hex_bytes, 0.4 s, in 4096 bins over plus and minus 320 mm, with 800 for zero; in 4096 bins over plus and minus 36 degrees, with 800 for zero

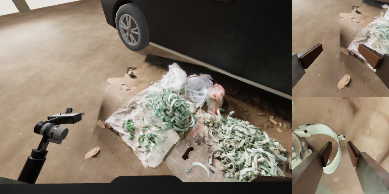R 883 1012 -25, 17 98 -8, -6 -7 -100, 31. L -468 704 482, -1 69 72, 100 0 2, 74. Base. Camera 1038, -1 74 67, 100 1 0

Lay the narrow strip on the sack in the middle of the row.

7FA7F981B8058037ECFFF800800800800800800000800800800
